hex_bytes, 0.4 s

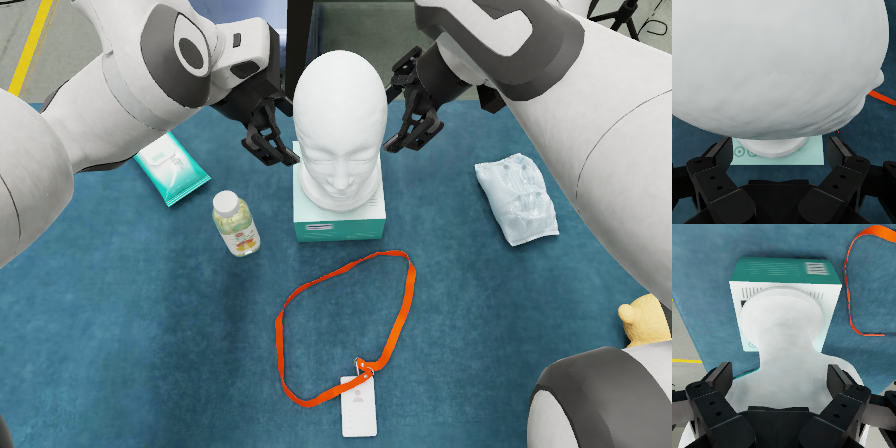R 78 612 441, -54 84 -5, 6 -2 -100, 83. L -67 615 420, 52 85 1, 5 -2 -100, 83. Camera 861, 0 91 40, 100 0 0

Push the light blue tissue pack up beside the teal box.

8458017E07F68058000677CA8027DE800800800060
